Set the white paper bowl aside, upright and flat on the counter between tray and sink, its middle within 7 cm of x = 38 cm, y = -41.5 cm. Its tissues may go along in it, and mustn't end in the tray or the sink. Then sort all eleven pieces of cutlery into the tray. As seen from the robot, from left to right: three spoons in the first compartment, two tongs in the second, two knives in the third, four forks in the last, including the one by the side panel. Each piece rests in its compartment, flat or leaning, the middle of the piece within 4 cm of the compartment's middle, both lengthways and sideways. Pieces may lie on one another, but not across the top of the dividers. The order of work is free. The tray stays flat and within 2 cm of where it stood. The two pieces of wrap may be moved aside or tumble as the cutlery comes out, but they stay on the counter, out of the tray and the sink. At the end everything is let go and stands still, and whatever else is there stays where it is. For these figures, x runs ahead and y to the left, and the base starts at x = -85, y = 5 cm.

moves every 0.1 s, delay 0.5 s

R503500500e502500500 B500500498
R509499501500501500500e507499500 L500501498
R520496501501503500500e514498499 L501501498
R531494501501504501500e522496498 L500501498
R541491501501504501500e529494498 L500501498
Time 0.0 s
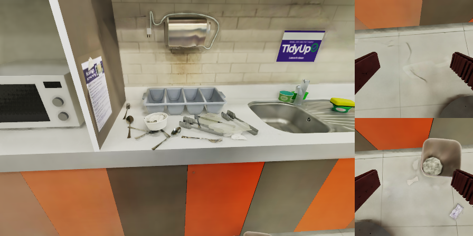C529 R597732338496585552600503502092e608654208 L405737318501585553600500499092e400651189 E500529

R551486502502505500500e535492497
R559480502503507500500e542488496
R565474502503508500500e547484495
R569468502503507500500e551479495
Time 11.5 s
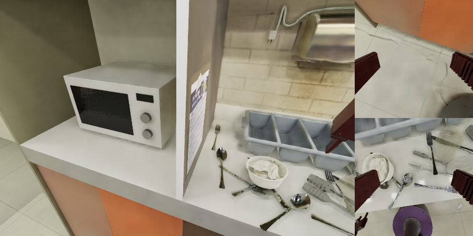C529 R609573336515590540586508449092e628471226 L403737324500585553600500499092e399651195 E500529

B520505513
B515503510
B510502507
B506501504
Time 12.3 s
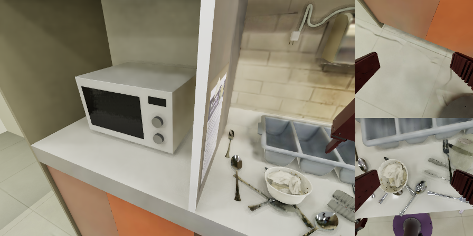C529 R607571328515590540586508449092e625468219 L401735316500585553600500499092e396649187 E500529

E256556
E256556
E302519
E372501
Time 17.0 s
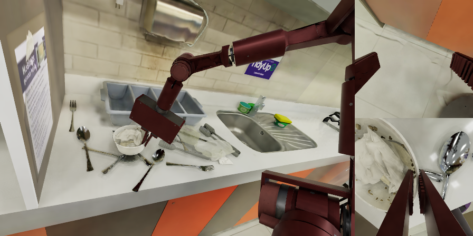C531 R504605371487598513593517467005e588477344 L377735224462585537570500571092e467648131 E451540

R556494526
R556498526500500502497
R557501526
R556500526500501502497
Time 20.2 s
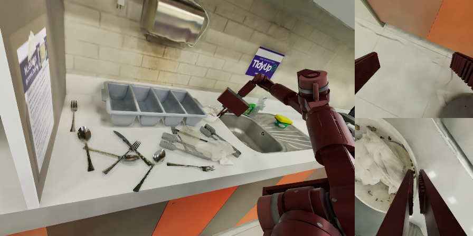C530 R602613474475596514590529467005e626530373 L377735224462585537570500572092e467648131 E451540

R503491498500500500540
R505483497500500500520
R506472494501498500500
R508465490501496499500
R499472477503486496500
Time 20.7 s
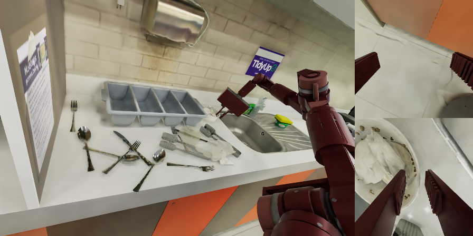C530 R602613474475596514590529467044e627530373 L377735224462585537570500572092e467648131 E451540

R489482464505476493500
R485491462506473493500
R482498463507472493500
R481502463508472494500
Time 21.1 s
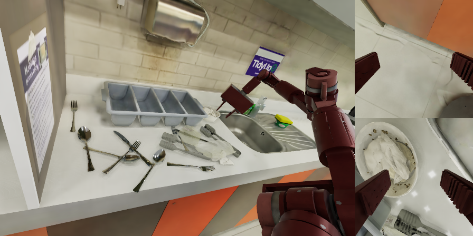C530 R605602471474596514591529470064e631526369 L377735224462585537570500572092e467648131 E451540

R481502463508472495500
R482502464509472496500
R483502466509473497500
R484501471508477498500
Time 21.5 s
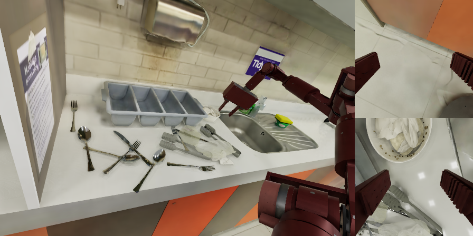C531 R599598455480597514598518511064e642523359 L377735224462585537570500571092e467648131 E451540

R485502474507480499500
R488501479506483500500e516519487
R491501482505486500500e512515488
R493501487504490500500
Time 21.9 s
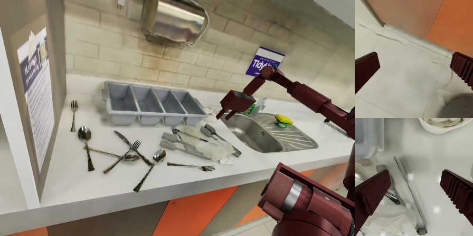C531 R592599439480596518585508553064e654528349 L377735224462585537570500571092e467648131 E451540

R495500491503492501500
R498500495501496501500
hold
hold
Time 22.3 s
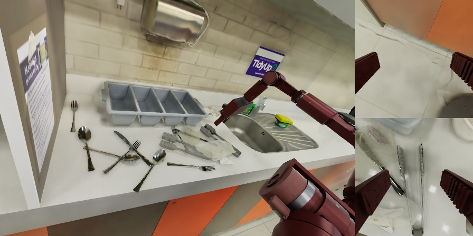C531 R586601429476595521567501574064e661534343 L377735224462585537570500571092e466648131 E451540

hold
R504509501
R508517501500502499500
R510526500500503500500
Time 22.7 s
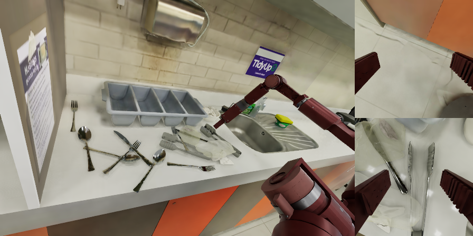C531 R585601426473594521562500578064e664537341 L377735224462585537570500571092e466648131 E451540

R511533500500503500500
R508531500
R504526500
R501518500
R500512500
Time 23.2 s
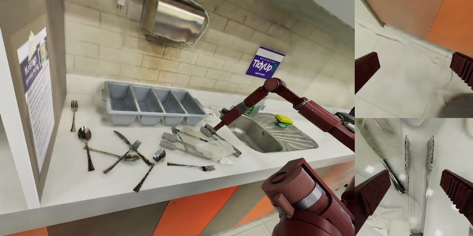C531 R588607427474594522564500577064e665538340 L376735224462585537570500571092e466648131 E451540

R501506500
R501502500
hold
hold
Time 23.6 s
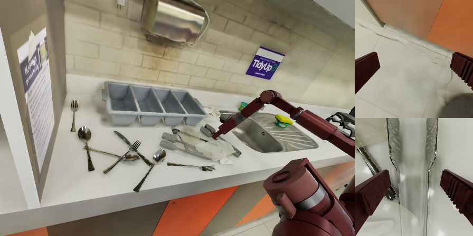C531 R590617427475594523566499575064e666541339 L377735224462585537570500571092e466648131 E451540

R500501499500500500460
R500501500500500500460
R500501500500500500475
R500501500500500500475
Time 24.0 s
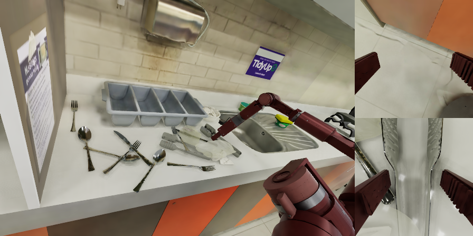C531 R590619427475594523566499576064e666542339 L377735224462585537570500571092e466648131 E451540

R501501500500500500475
hold
hold
hold
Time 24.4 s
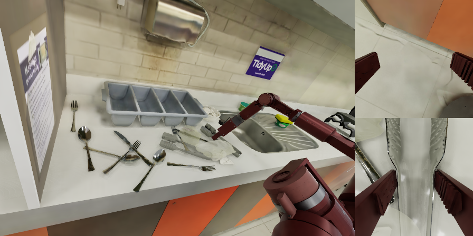C531 R590620427475594523565499576046e666542339 L377735224462585537570500571092e466648131 E451540

R509500504
R519499509
R525497512
R527496513
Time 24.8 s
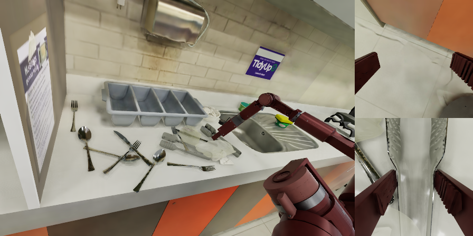C531 R590620427474594523566500576046e666542339 L377735224462585537570500571092e466648131 E451540

R518483509
R509469505
R498458514
R491453523
R480457529500501500490
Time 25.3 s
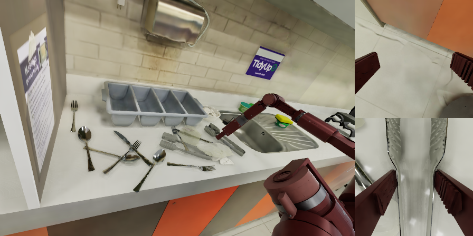C531 R599619432474594522565499576046e667541338 L377735224462585537570500571092e466648131 E451540

R471463532499502500490e466467532
R456477525499504499490e462456528
R445489516499506498490
R439495509500506499490
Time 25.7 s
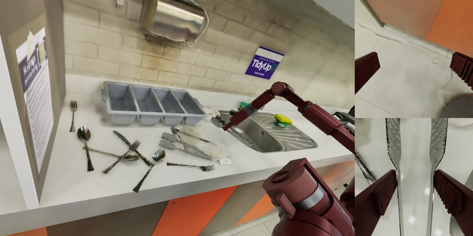C531 R601604436475594523565499576046e664538341 L377735224462585537570500571092e466648131 E451540

R438500505500507499490
R438501503500507500490
R438502503500507500490
R438501503500507499490
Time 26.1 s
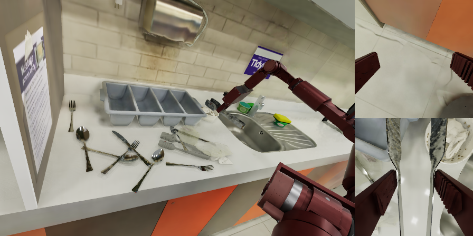C531 R581590448476594524570500572046e648524354 L377735224462585537570500572092e467648131 E451540

R438501502500507499490
R437502502500507499490
R437501502500507500490
R437501502500507500490
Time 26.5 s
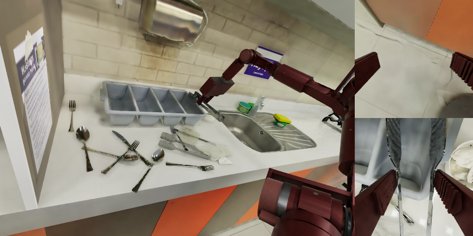C531 R558589450479594527577500563046e633513361 L377735224462585537570500572092e467648131 E451540

R437501502500506499490
R437503502500506499490
R437504502500507500490
R442515502500507500490
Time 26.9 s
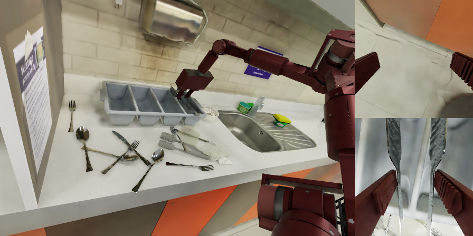C530 R528589451483594529585499553046e606504368 L377735223462585537570500572092e467648131 E451540

R447526501500506500490
R470538499
R492546499
R500541500
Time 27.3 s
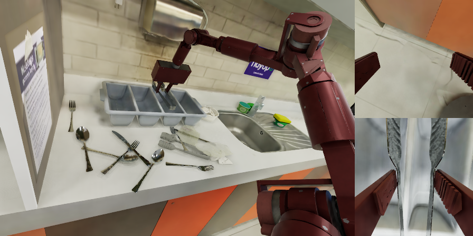C530 R501590452486594531590499543046e581504371 L377735223462585537570500572092e467648131 E451540

R501534500
R501524500
R501517500
R500509500
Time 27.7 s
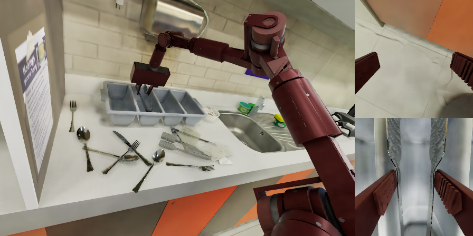C530 R485604451487594532592500539046e565510374 L377735223462585536570500572092e467648131 E451540

hold
hold
hold
R501499500500500500514
